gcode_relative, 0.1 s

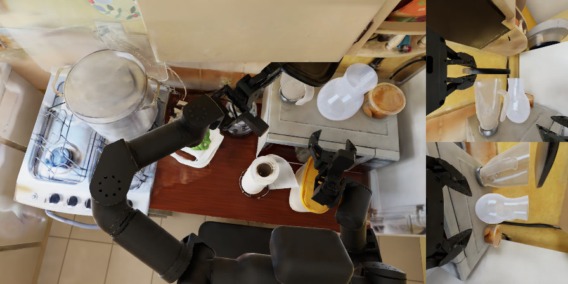R 489 -193 339, 92 -26 -30, -27 -96 0, 93. L 604 43 543, 71 -70 1, 1 0 -100, 19. Camera 123 197 1244, 29 4 -96, 12 -99 0

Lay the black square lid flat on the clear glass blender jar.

T1 G91 G1 X0.0 Y0.0 Z0.0 A0.0 B0.0 C0.0 S91.4
T2 G91 G1 X2.1 Y-2.2 Z-6.2 A0.0 B0.0 C0.0 S0.0
